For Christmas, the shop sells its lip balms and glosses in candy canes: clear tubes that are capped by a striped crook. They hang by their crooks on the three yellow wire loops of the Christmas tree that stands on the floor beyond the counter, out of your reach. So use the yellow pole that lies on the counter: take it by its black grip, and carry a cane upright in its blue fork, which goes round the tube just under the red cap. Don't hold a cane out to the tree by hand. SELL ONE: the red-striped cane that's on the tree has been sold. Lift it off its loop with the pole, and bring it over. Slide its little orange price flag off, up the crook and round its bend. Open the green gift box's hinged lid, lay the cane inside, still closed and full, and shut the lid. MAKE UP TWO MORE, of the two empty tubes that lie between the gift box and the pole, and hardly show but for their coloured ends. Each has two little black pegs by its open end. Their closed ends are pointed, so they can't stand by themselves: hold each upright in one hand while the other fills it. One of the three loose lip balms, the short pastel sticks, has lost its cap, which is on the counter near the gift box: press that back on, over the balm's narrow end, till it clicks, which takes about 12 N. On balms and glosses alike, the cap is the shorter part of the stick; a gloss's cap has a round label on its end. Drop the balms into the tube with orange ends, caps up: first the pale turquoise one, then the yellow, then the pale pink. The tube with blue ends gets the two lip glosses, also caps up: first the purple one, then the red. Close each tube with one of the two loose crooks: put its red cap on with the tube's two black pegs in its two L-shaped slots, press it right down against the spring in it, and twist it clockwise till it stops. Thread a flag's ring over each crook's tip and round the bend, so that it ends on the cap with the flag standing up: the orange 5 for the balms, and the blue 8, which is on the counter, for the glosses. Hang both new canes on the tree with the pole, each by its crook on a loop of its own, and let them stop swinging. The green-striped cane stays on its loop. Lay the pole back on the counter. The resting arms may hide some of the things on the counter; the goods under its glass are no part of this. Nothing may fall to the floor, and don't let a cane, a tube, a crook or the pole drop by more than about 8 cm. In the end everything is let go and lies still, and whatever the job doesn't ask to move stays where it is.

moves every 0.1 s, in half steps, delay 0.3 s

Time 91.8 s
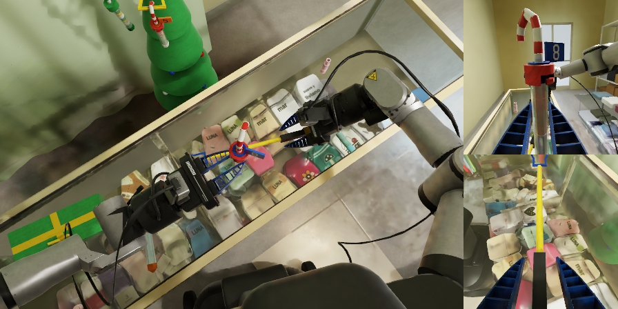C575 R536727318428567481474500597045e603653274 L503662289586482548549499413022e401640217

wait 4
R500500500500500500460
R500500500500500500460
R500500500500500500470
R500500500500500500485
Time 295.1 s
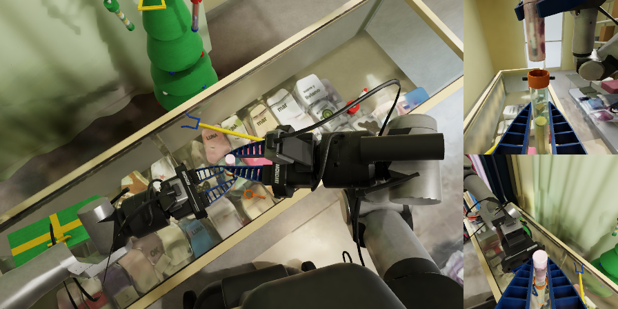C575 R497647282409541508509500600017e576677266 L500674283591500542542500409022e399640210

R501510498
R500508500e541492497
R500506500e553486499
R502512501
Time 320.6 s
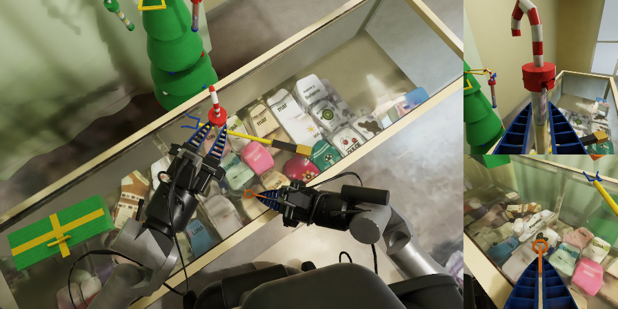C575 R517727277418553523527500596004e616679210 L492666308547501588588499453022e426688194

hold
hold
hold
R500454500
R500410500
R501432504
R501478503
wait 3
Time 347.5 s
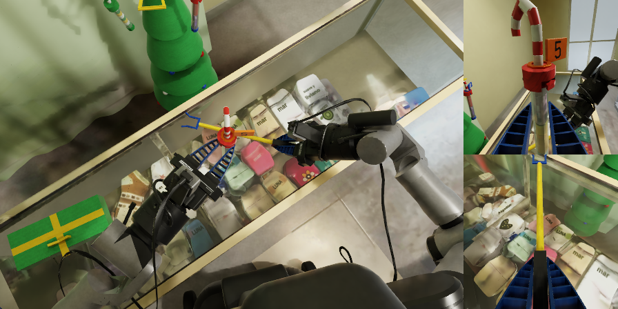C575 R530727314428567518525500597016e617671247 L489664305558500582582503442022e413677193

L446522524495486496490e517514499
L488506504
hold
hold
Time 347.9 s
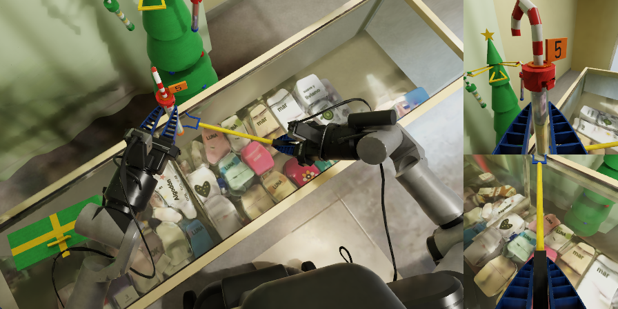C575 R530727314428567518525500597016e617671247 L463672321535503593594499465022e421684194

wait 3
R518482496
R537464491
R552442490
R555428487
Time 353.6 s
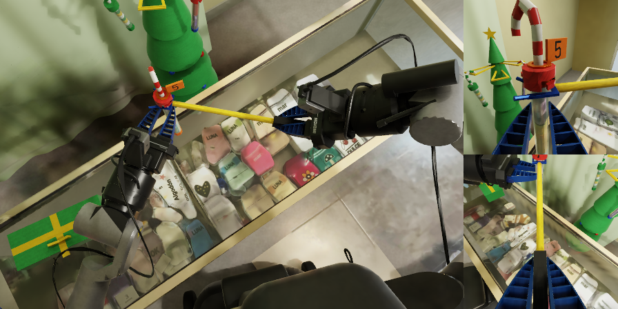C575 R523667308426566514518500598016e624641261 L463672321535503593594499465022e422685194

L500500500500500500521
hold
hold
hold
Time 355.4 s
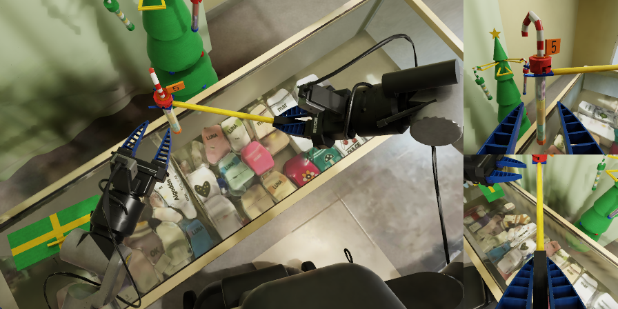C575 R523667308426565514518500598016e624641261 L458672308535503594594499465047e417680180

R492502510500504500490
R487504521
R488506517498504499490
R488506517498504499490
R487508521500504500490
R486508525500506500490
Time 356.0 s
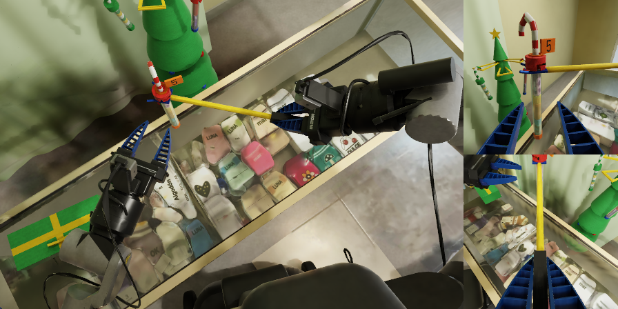C575 R522667311426565516521500598016e622641263 L458672308535503594594499465047e417680180

R489504515
R489504513498504499490
R487506521
R486508525500504500490
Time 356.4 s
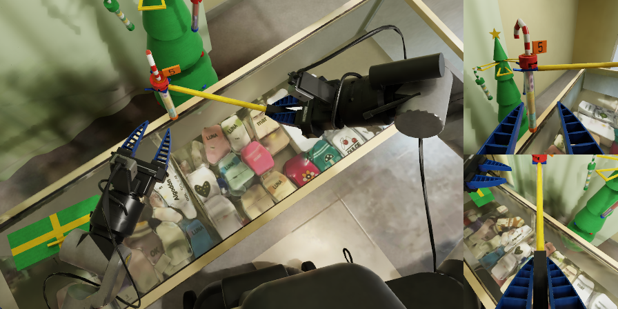C575 R519667315427565518524500597016e619642266 L458672308535503594594499465047e417680180

R484508522500506500490
R489506515
R489504515500504500490
R487506521
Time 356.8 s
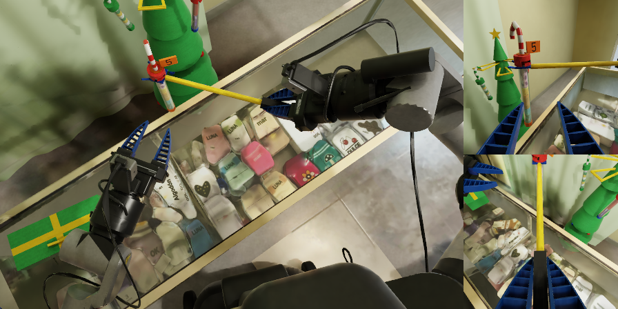C575 R517669320427565521528500596016e617642268 L458672308535503594594499465047e417680180

R484506522500504500490
R484506524500506500490
R485506518
R485506518498504499490
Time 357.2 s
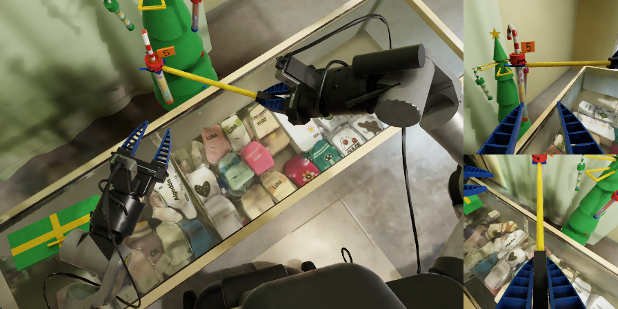C575 R514669324428565523531500595016e614643271 L458672308535503594594499465047e417680180

R486506523500506500490
R486506523501506498490
R484508522498506499490
R486506516
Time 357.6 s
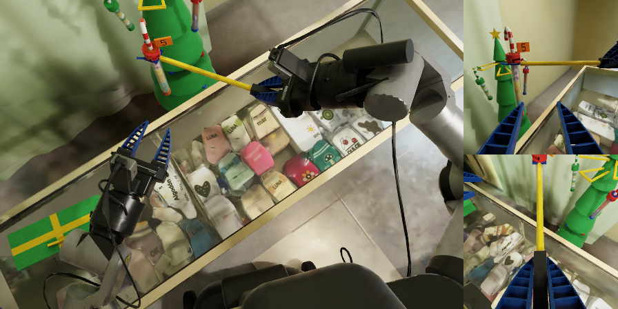C575 R511670329429565526535500594016e610644273 L458672308535503594594499465047e417680180

R488508517500504500490
R486508523
R484508522501504498490
R484508522501506498490
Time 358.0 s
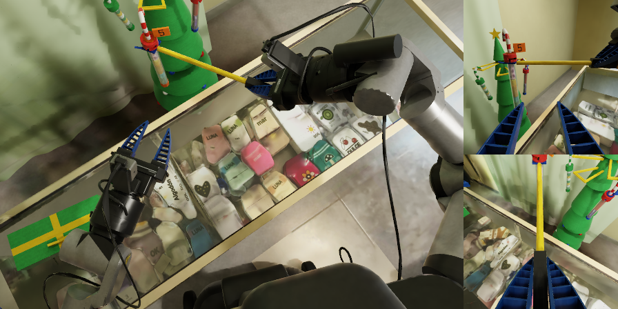C575 R509671334430565529538500592016e607645275 L458672308535503594594499465047e417680180

R489506513
R489510513500504500490
R487514519
R485516520498504499490
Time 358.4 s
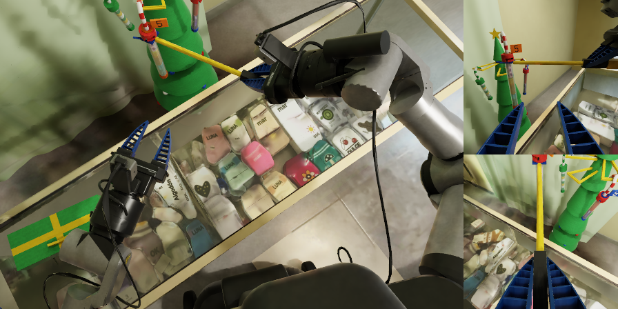C575 R506672338431565531541500591016e603645277 L458672308535503594594499465047e417680180

R487514519
R489516515500504500490
R489522515
R489526513500504500490
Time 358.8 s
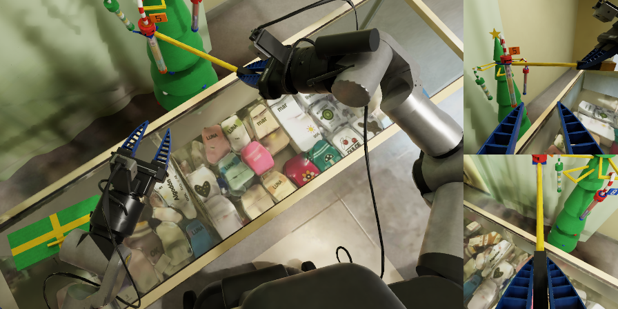C575 R504675342432565533544501590016e600646279 L458672308535503594594499465047e417680180

R492522510
R494524506
R496530507
R496532507499502497490
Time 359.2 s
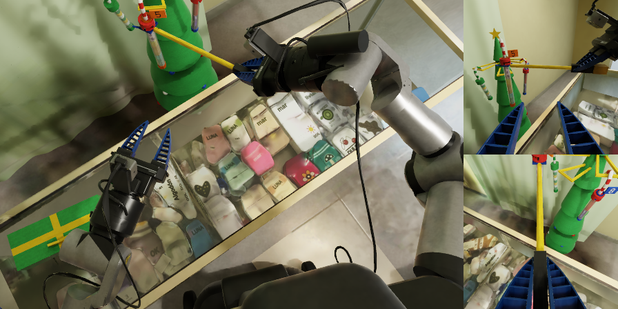C575 R502678345433565535547500588016e597648279 L458672308535503594594499465047e417680180

R496530505
R494528504500502500490
R496532505
R496534505
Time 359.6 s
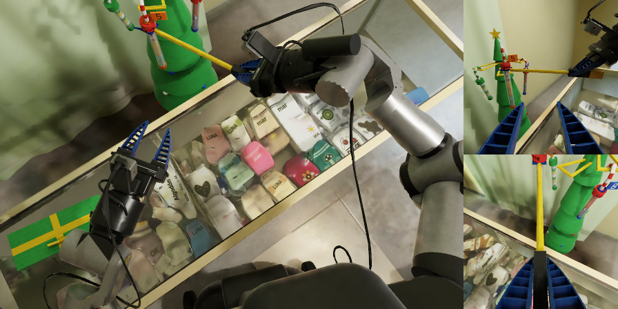C575 R501683347433565536548500588016e596650279 L458672308535503594594499465047e417680180

R496532505499502497490
R496530505
R495532503
R497534503
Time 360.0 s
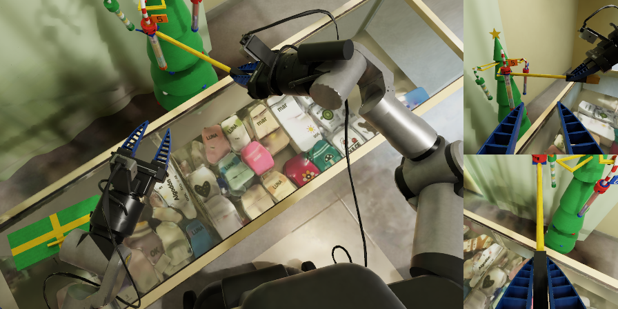C575 R500689349434565537549500587016e594653279 L458672308535503594594499465047e417680180

R497532503500502500490
R496528505
R495528503
R497526503
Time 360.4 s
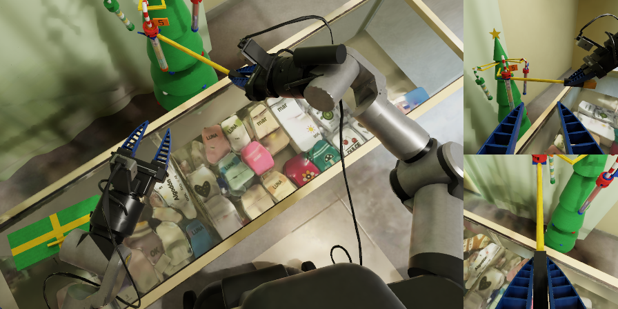C575 R500694350434565538550500587016e593655278 L458672308535503594594499465047e417680180

R497524501
R497522501498502499490
R498516499
R498514499
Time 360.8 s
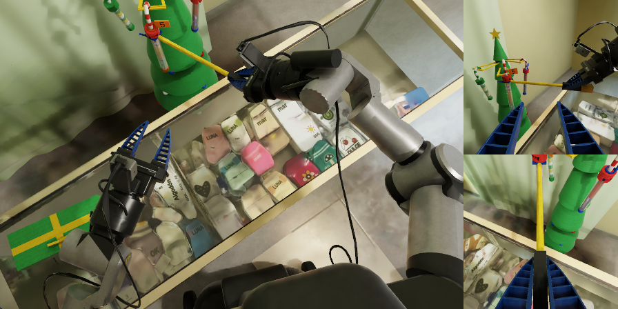C575 R499699351434565538550500586016e592657278 L458672308535503594594499465047e417680180

R497516501
R497518501
R498516499
R498514499
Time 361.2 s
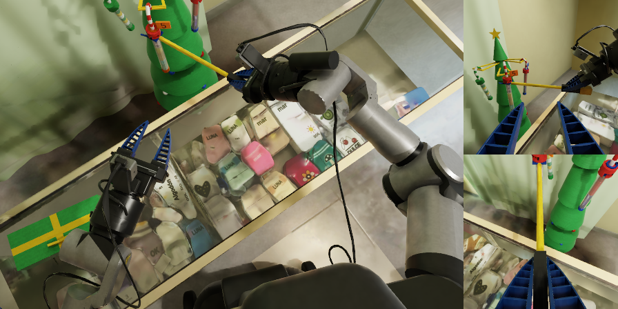C575 R499701352434565538551501586016e591658277 L458672308535503594594499465047e417680180

R498512499
R498512499501500498490
R498510499
R496512499
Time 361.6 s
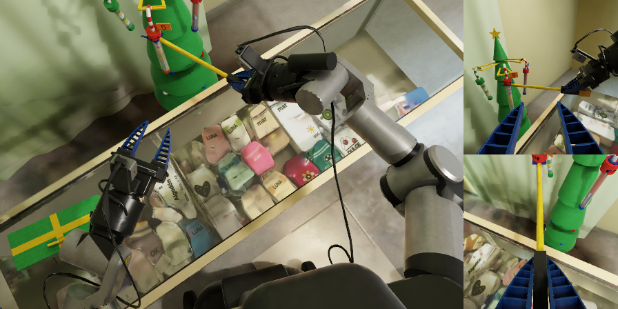C575 R498703352434565538551501586016e590659277 L458672308535503594594499465047e417680180

R498512499
R499510497
R498510499
R498512499
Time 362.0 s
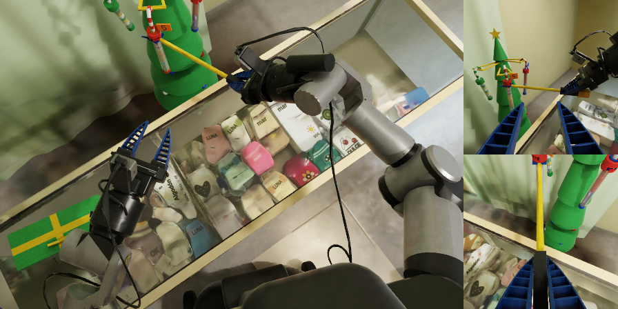C575 R498705352435565539551501586016e589659277 L458672308535503594594499465047e417680180

R498510499500502500490
R498510499
R497510497
R497510497
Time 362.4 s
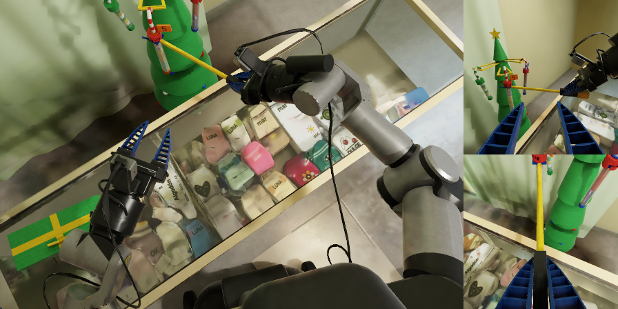C575 R498706353435565539552501585016e589660277 L458672308535503594594499465047e417680180

R499508497
R499506497
R499504497
R499504497
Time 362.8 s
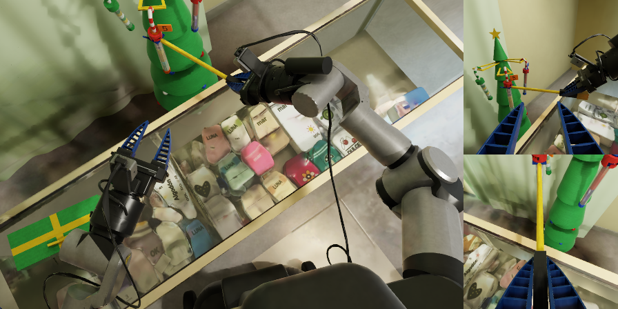C575 R498707353435565540553501585016e588660277 L458672308535503594594499465047e417680180

R499504497
R499504497
R499504497
R499504497
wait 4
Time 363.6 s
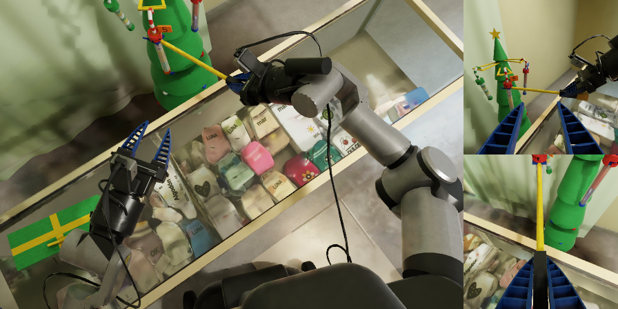C575 R498708353435565539552501585016e587660277 L458672308535503594594499465047e417680180

hold
R499500510
R496498518
R496494526
R494494530
R496494532
R494492530
R494490530
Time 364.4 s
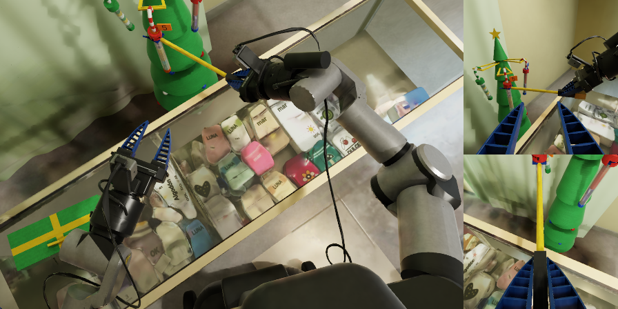C575 R497709357435566539552500586016e584659278 L458672308535503594594499465047e417680180

R494492530
R494498523
R494504517
R497512509
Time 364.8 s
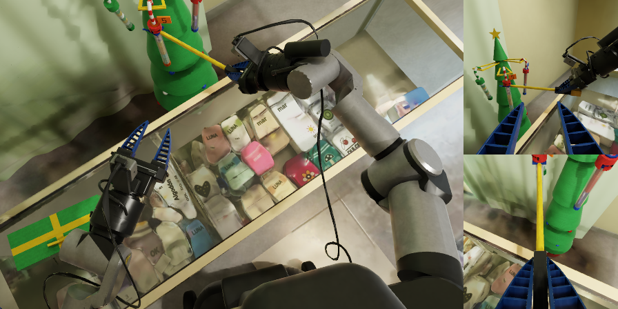C575 R497708363435566539552500586016e579657280 L458672308535503594594499465047e417680180

R499516504
R497520501
R498524499
R499520502
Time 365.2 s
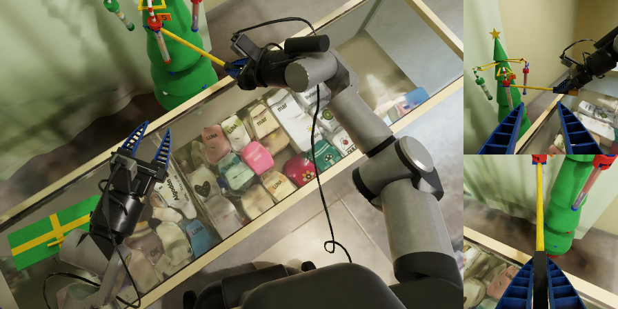C575 R496711365435565539552500585016e575657281 L458672308535503594594499465047e417680180

R501518503
R498512506
R498508506
R498506506
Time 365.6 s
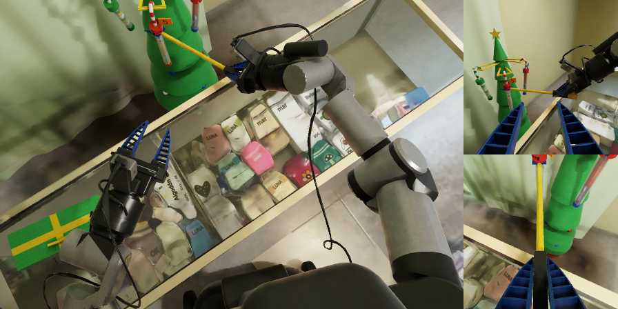C575 R496716365435565540552500585016e573658280 L458672308535503594594499465047e417680180

R499506508
R497508508
R497506508
R501504504
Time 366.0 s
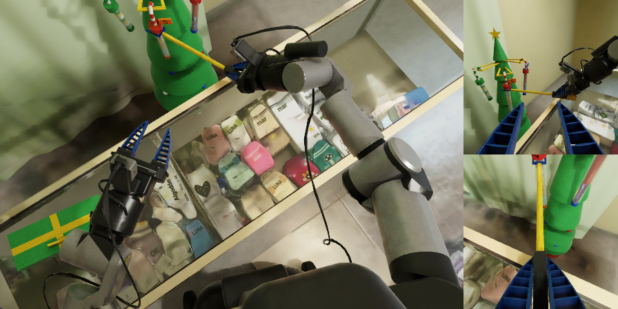C575 R496718367435565539552500585016e570658281 L458672308535503594594499465047e417680180

R504504501
R509502497
R514500490
R520502490
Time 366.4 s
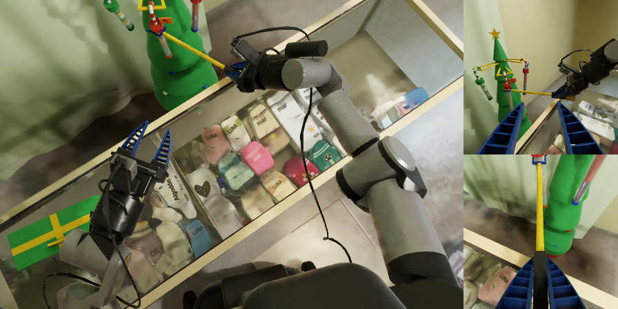C575 R496719368435565540552500585016e569658281 L458672308535503594594499465047e417680180

R519504487
R520504485
R519504487
R514504490
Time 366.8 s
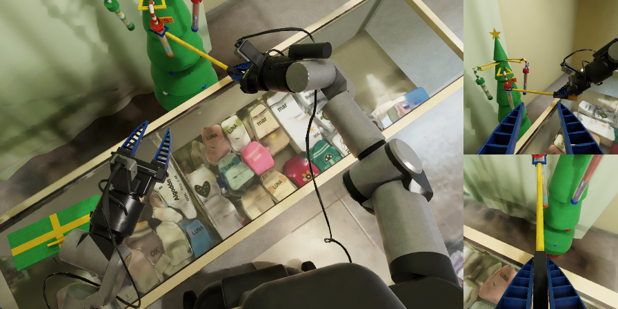C575 R499719366435565540552500585016e573659280 L458672308535503594594499465047e417680180

R513504492
R514504490
R516504490
R514504490
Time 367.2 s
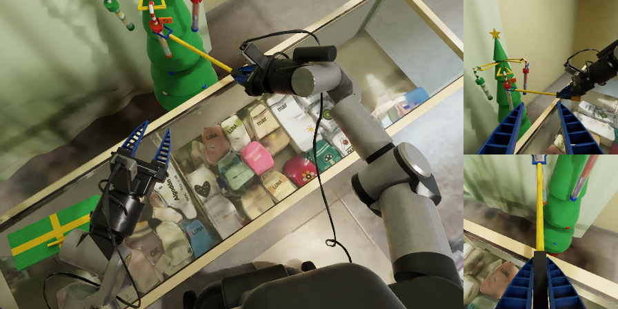C575 R501719365435564540552500585016e577661279 L458672308535503594594499465047e417680180

R509504492
R509504492
R511502493
R511504493
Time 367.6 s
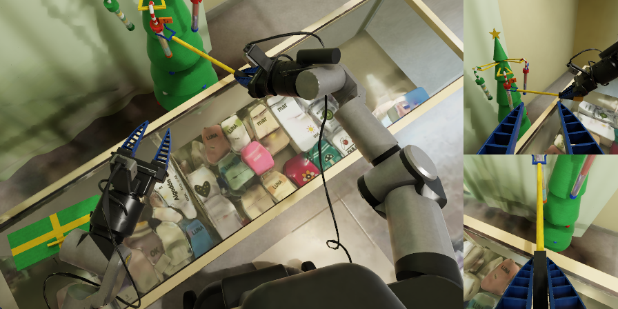C575 R504719363435565540552500585016e580662278 L458672308535503594594499465047e417680180

R511504493
R509502492
R510502495
R508502494
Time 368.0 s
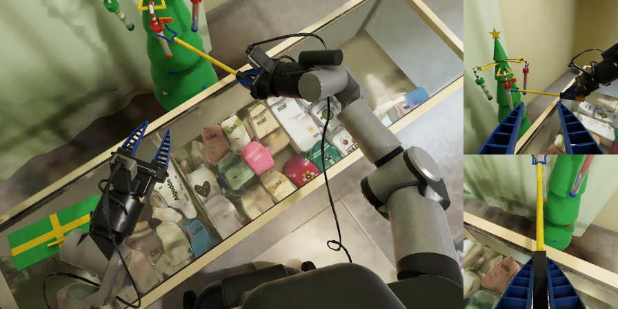C575 R505719362435565540552500585016e582662277 L458672308535503594594499465047e417680180

R508502494
R508502494
R510502495
R510502495
